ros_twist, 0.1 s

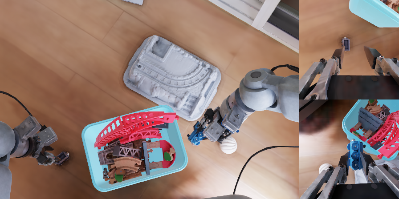R 289 -130 196, -18 42 -89, 70 69 18, 27. L 299 332 137, -7 -30 -95, -84 -50 22, 44. Camera 117 53 1445, 24 -3 -97, -14 -99 0

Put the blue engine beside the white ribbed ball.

right_twist: {linear: {x: 0.015, y: -0.057, z: -0.056}, angular: {x: -0.01, y: 0.00, z: -0.60}}
right_gripper: {position: 0.005}
left_twist: {linear: {x: 0.026, y: -0.018, z: 0.148}, angular: {x: -0.06, y: 0.58, z: -0.07}}
left_gripper: {position: 0.049}
